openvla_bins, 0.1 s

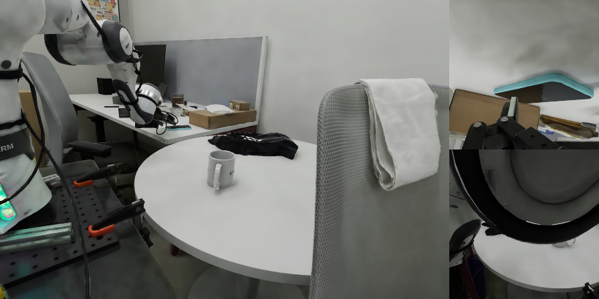R -309 -137 1271, 40 39 83, -89 -5 45, 88. Camera 342, 6 -94 -34

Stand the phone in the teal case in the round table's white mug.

128 130 130 128 128 128 255
